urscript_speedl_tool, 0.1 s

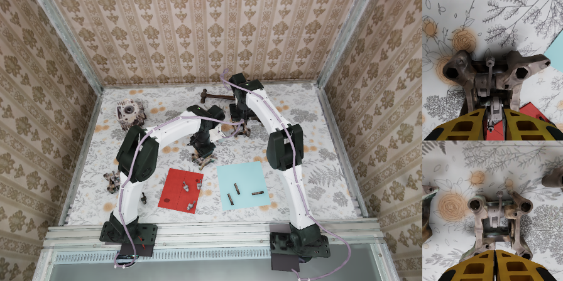R 105 852 628, -2 98 22, 100 0 9, 0. L -53 875 476, 0 100 -1, 60 0 -80, 12. Camera 946, -2 85 52, 100 3 0

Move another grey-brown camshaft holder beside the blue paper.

speedl(in_tool([0.000, 0.000, 0.000, -0.02, 0.01, -0.01]), a=5) # right
rq_move(255) # right
speedl(in_tool([0.000, 0.000, 0.000, 0.00, 0.00, 0.00]), a=5) # left
rq_move(223) # left
